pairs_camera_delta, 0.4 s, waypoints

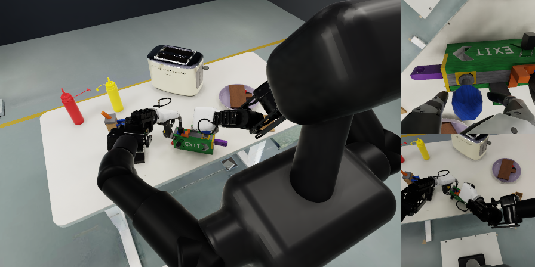R 18 -9 937, 4 40 92, -96 -23 14, 49, tips -21 109 187, -20 176 203, -34 117 152, -55 123 145, -76 129 139. L -90 -3 979, 45 69 57, 31 -72 62, 46, tips 20 124 171, 22 203 183, 30 145 130, 52 150 125, 74 154 119. Camera 811, 0 -66 -75

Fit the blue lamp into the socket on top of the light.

R: position x=-1 y=-10 z=-23 rotation rx=+0.1 ry=+0.0 rz=+0.2 grip=+7 thumb thumb_x=+0 thumb_y=+1 thumb_z=+0 | L: position x=-1 y=-1 z=+0 rotation rx=+0.0 ry=-0.5 rz=+0.0 grip=-46 thumb thumb_x=+0 thumb_y=-1 thumb_z=+0 index index_x=+0 index_y=+1 index_z=+0 little little_x=+0 little_y=+0 little_z=+0
